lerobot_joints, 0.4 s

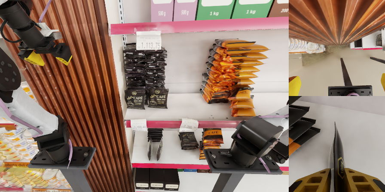R joints -66 173 79 13 -52 -78, 264 -580 112, 76 23 -61, 29 -96 0, 15. L joints 22 63 90 -92 10 20, 187 355 686, 45 0 -90, 0 -100 0, 94. Camera -271 -15 801, 86 6 -50, 5 -100 -4
{"right_j1.pos": -65.6, "right_j2.pos": 173.1, "right_j3.pos": 79.2, "right_j4.pos": 13.3, "right_j5.pos": -52.3, "right_j6.pos": -77.8, "right_grip.pos": 16, "left_j1.pos": 22.0, "left_j2.pos": 62.7, "left_j3.pos": 89.5, "left_j4.pos": -91.9, "left_j5.pos": 9.7, "left_j6.pos": 19.7, "left_grip.pos": 100}

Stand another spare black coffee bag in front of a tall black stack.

{"right_j1.pos": -71.4, "right_j2.pos": 169.1, "right_j3.pos": 76.3, "right_j4.pos": 2.7, "right_j5.pos": -52.4, "right_j6.pos": -90.1, "right_grip.pos": 0, "left_j1.pos": 22.0, "left_j2.pos": 62.7, "left_j3.pos": 89.5, "left_j4.pos": -91.9, "left_j5.pos": 9.7, "left_j6.pos": 19.7, "left_grip.pos": 100}
